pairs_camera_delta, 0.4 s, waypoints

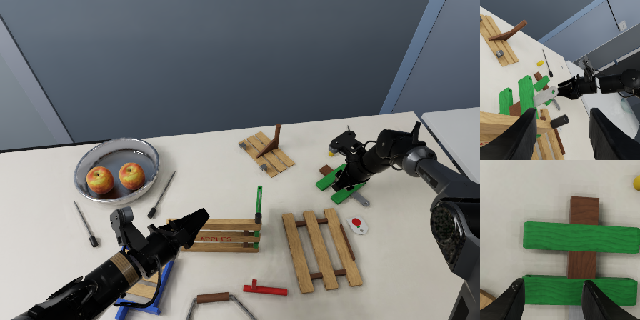R 281 54 851, -20 39 90, 79 -48 38, 43. L -84 110 589, 65 -48 59, 51 -31 -80, 42. Camera 746, 0 -65 -76

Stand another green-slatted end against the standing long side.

R: position x=+26 y=-7 z=+20 rotation rx=-0.1 ry=-0.8 rz=+0.7 grip=+1 | L: position x=+0 y=+0 z=+0 rotation rx=-0.1 ry=-0.1 rz=+0.0
